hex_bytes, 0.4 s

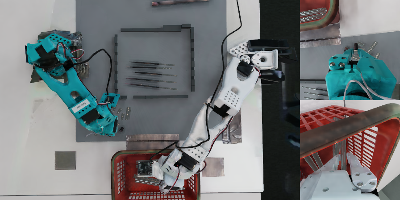R 14 813 -209, -33 79 -51, -3 -55 -83, 9. L -105 831 -68, 15 95 -27, -98 18 8, 7. Camera 865, -2 100 1, 100 2 0

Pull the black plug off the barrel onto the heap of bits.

8067FA82581880F7F1CA97FD8058187F97F87F9CDC
